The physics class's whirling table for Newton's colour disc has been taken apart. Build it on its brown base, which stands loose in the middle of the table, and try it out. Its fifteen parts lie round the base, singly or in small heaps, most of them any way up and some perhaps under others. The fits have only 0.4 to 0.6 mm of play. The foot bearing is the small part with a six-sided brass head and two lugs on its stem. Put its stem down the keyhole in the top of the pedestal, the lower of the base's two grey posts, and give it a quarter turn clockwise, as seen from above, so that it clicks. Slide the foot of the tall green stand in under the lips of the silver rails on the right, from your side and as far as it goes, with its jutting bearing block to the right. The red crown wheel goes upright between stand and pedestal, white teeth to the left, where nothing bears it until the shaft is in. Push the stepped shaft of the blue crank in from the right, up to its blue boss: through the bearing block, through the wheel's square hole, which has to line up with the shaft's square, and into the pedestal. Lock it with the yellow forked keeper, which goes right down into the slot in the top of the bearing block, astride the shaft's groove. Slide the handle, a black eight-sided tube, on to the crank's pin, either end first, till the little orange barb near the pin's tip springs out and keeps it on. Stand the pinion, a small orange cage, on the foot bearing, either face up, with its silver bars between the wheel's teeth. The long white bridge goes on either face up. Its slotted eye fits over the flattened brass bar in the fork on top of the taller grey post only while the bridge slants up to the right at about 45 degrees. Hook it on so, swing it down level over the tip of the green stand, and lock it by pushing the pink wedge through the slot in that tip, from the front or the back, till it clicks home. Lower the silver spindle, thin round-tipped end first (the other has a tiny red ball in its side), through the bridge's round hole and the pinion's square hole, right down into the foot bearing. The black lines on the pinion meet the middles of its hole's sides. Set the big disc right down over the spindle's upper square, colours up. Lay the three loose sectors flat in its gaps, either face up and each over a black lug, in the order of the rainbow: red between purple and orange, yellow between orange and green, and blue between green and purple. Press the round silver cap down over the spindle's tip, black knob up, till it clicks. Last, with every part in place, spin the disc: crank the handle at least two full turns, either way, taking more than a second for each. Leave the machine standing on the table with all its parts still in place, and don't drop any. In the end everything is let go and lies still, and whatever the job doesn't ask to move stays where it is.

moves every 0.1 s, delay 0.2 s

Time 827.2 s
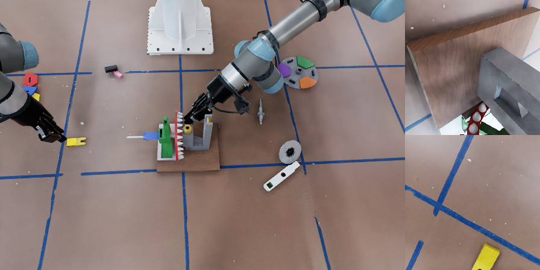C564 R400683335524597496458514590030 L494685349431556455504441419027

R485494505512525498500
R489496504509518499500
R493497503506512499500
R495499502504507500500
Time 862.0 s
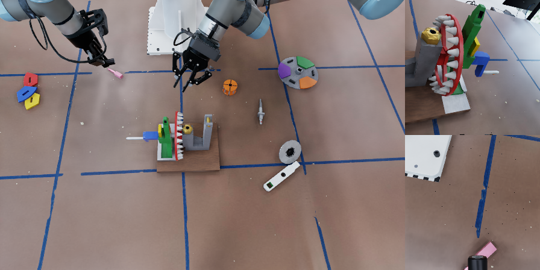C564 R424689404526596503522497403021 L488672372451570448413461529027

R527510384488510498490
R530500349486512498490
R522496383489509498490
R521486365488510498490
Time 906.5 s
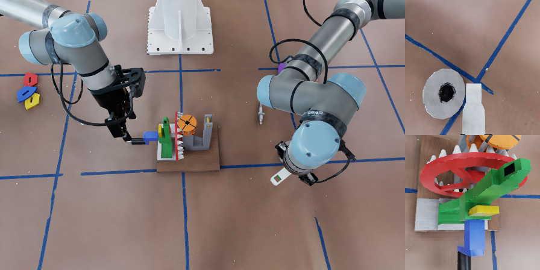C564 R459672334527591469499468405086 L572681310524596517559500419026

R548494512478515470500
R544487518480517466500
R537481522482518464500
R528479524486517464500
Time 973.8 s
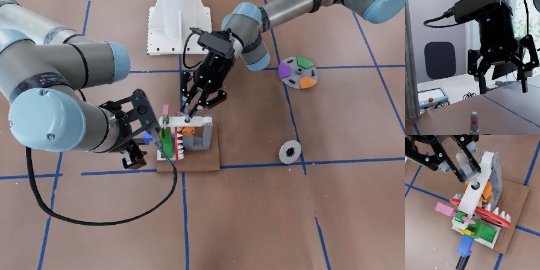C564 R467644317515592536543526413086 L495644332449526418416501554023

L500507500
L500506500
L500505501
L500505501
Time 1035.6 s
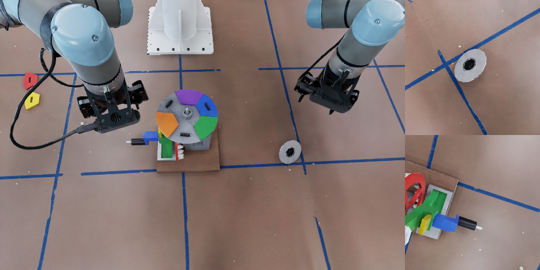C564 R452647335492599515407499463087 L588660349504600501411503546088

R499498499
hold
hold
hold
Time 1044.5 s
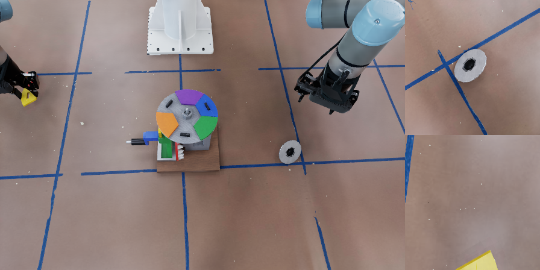C564 R368691370500600500403500476047 L588660349504600501411503546088

R611477423500469501490
R589478439500476500490
R597466437500474500490
R604453436500472500490
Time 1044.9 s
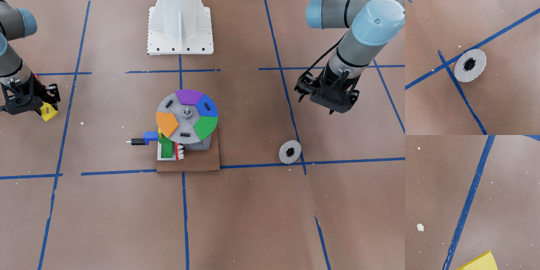C564 R389688356499600500410500457047 L588660349504600501411503546088

R583459450500477500490
R593445447500475501490
R599432448500473501490
R579443460500478501490
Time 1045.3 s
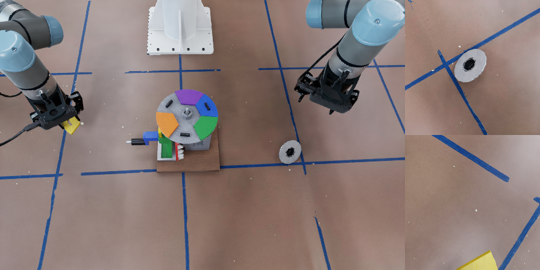C564 R412679342499600500421500439047 L588660349504600501411503546088

R586429460500476500490
R587420464500475500490
R590409467500474500490
R571426476500479500490
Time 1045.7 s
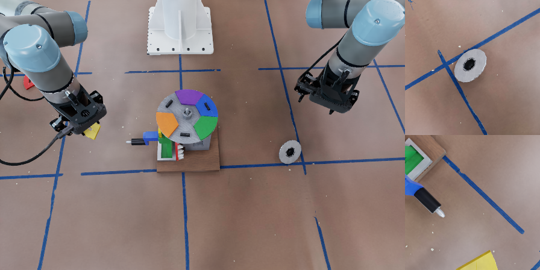C564 R433663332499600500435499424047 L588660349504600501411503546088

R566425481500480500490
R557429486500482500490
R550435489500484500490
R539447492500487500490
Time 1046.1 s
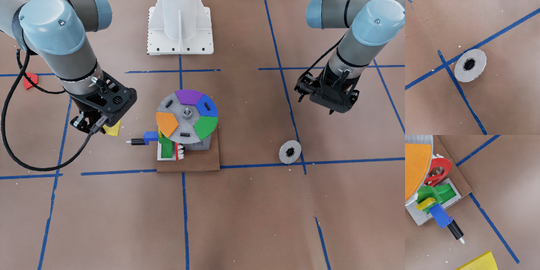C564 R451644326499600500450499413047 L588660349504600501411503546088

R526464495500492500490
R515478497500495500490
R508489498
R503495498
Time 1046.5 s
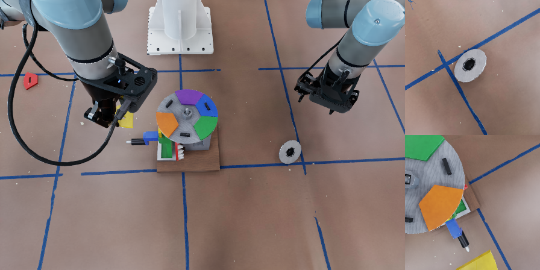C564 R460632325499600500459499409047 L588660349504600501411503546088

R502498498
R501499499
hold
hold
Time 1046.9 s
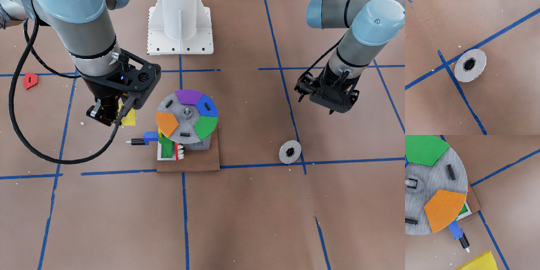C564 R461631324499600500460499408047 L588660349504600501411503546088

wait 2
R510503497500497500490
R536512491500490500490
R569522486500481500490
R599531485500473500490
R611533488500469500490
R600529493500472500490
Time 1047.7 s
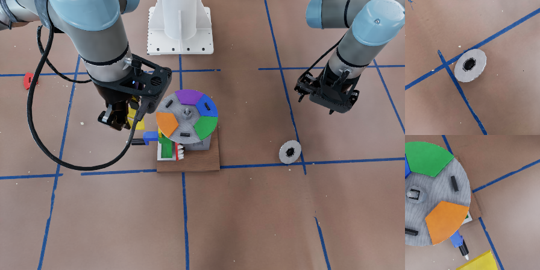C564 R471634322499600500469499405047 L588660349504600501411503546088

R572520497500480500490
R545513500500487500490
R525507502500493500490
R513504502500496500490
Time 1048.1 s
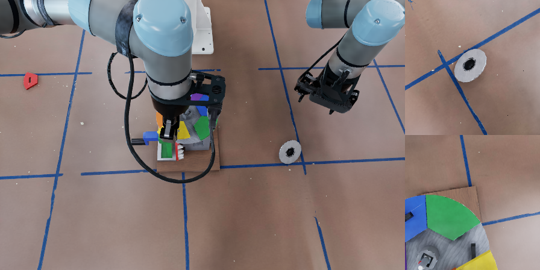C564 R493640319499600499490499401047 L588660349504600501411503546088

R507502502
R504502502
R502501502
hold
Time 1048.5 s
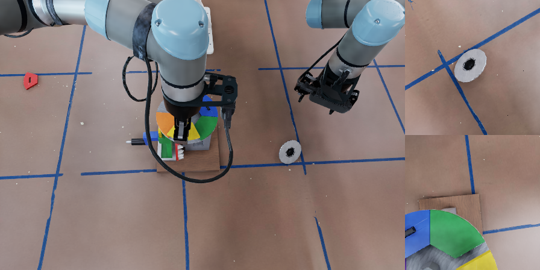C564 R496641320499600499493499400047 L588660349504600501411503546088

hold
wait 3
R499500500500501499490
R498500500500500498490
R498501500
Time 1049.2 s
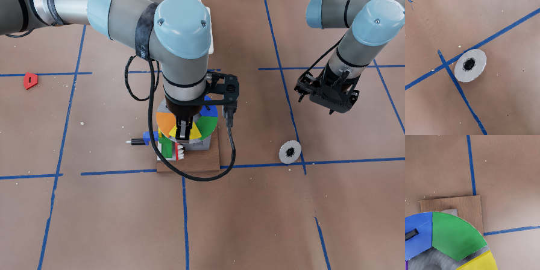C564 R496641320499600499494499400047 L588660349504600501411503546088

R498502499
R499502498
R499503498
R500503499
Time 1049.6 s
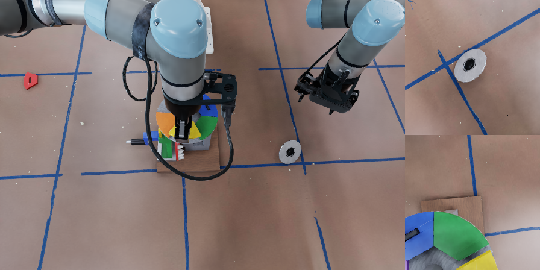C564 R496642320501600499494499400047 L588660349504600501411503546088

R500503499
R500504499
R500504499
R500505499
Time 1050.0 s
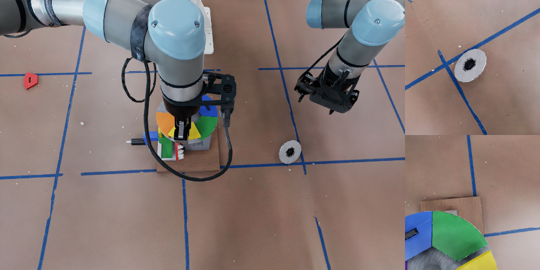C564 R496642320501600499494499400047 L588660349504600501411503546088

R500505500
R500506500
R500506500
R501506501
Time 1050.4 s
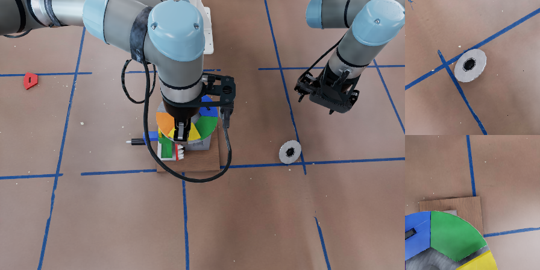C564 R496643320501600499494499400047 L588660349504600501411503546088

R501506501
R501505501
R501505501
R500505500
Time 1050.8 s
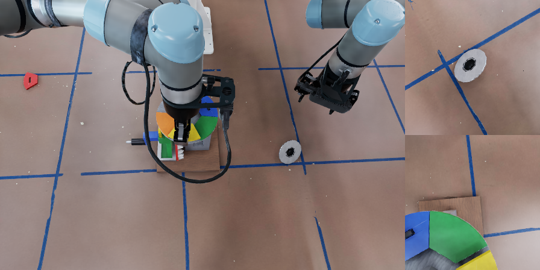C564 R496644320501600499494499400047 L588660349504600501411503546088

R500504500
R500504500
R501505500
R501504501
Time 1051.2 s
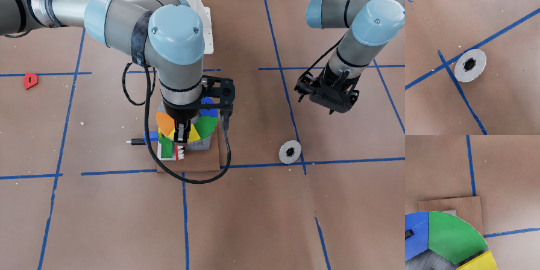C564 R496644320501600499494499400047 L588660349504600501411503546088

R501505501
R501505501
R500504501
R500505501
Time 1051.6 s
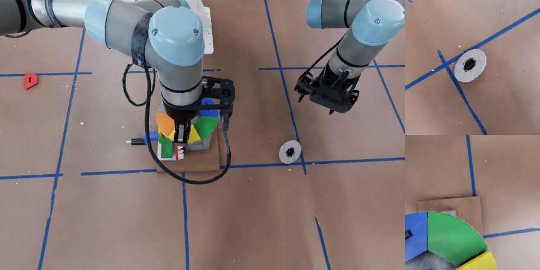C564 R496645320501600499494499400047 L588660349504600501411503546088

R500505500
R501504500
R501505500
R501505501
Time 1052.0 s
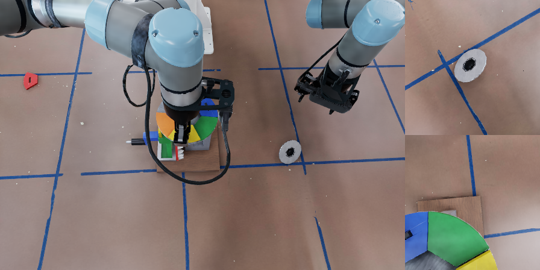C564 R496646320501600499494499400047 L588660349504600501411503546088

R501504501
R500504501
R500505501
R500504501
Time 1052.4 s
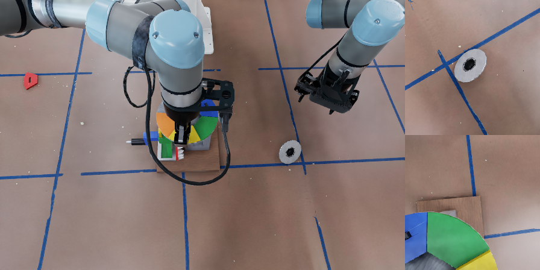C564 R496646320501600499494499400047 L588660349504600501411503546088

R500503501
R500502501
hold
hold
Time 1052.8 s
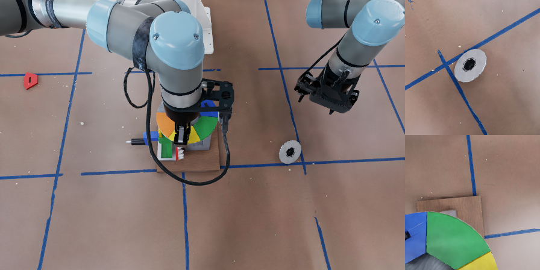C564 R496647320501600499494499400047 L588660349504600501411503546088

hold
R500500500
R500500500500500500514
R500499500500500500510
R500499500500500500510
R500499500500500500510
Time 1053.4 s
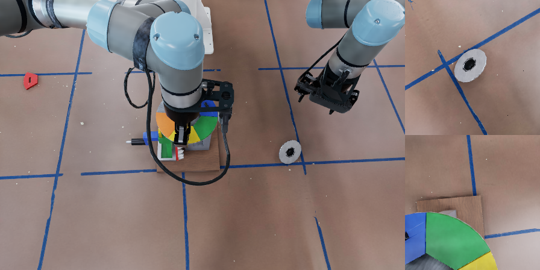C564 R495647320501600499494499400047 L588660349504600501411503546088

R500499500500500500510
hold
hold
hold
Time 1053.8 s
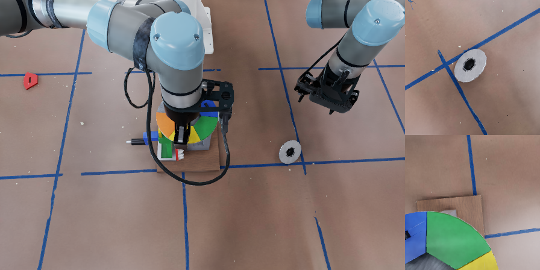C564 R495647320501600499494499400057 L588660349504600501411503546088

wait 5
R500484499
R500470499
R500451499500500500529
R499437499500500500529
R499447500500500500529
